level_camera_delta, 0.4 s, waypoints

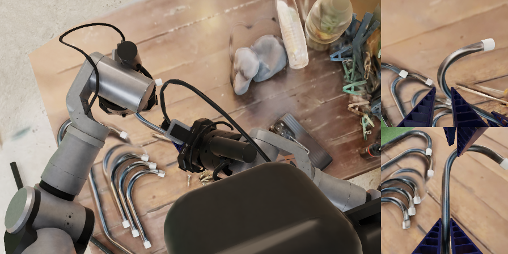R -35 1105 163, -61 74 28, 42 0 91, 14. L -133 1084 231, -1 100 9, 100 0 8, 25. Camera 1193, 0 99 17, 100 0 0

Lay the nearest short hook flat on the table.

R552518588500518500486 L494540383500552500497
